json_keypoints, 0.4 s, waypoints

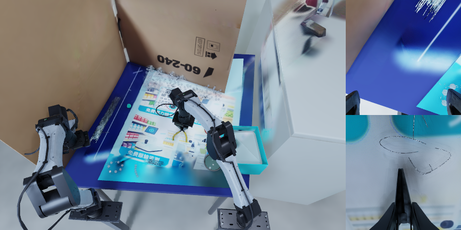R 415 -43 34, 0 0 -100, -24 -97 0, 15. L 225 413 135, 14 7 -99, 41 -91 0, 84. Camera -154 -13 972, 57 2 -82, 6 -100 1
{"right": {"points": [414.0, -43.5, 153.6, 418.8, -26.0, 33.7, 410.2, -60.2, 33.6]}, "left": {"points": [207.9, 405.3, 253.1, 245.9, 365.9, 134.4, 203.2, 460.5, 134.7]}}

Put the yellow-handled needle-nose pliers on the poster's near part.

{"right": {"points": [413.2, -44.1, 177.0, 415.4, -30.9, 56.9, 408.3, -59.3, 57.2]}, "left": {"points": [208.0, 405.3, 253.1, 246.1, 365.7, 134.3, 203.2, 460.8, 134.6]}}
